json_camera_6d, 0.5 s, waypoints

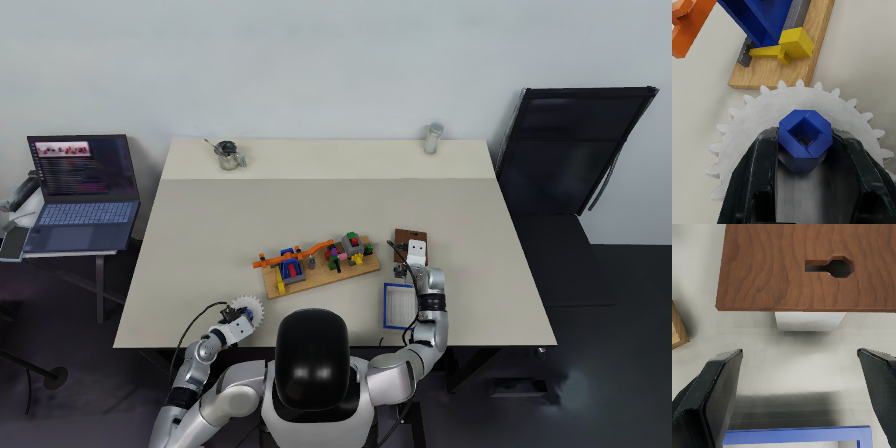R 213 137 1159, 4 4 100, 99 14 -5, 63. L -233 235 1034, 43 -31 85, 47 88 8, 24. Camera 1068, 2 -57 -82
{"right": {"position": [0.213, 0.137, 1.159], "rotation": [0.140, -0.990, 0.037, 0.989, 0.138, -0.048], "gripper": 0.063}, "left": {"position": [-0.233, 0.235, 1.034], "rotation": [0.771, -0.361, -0.524, 0.468, 0.880, 0.083], "gripper": 0.024}}

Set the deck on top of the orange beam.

{"right": {"position": [0.218, 0.138, 1.159], "rotation": [0.149, -0.988, 0.044, 0.988, 0.146, -0.057], "gripper": 0.064}, "left": {"position": [-0.115, 0.211, 1.052], "rotation": [0.839, 0.268, -0.474, -0.138, 0.947, 0.290], "gripper": 0.000}}
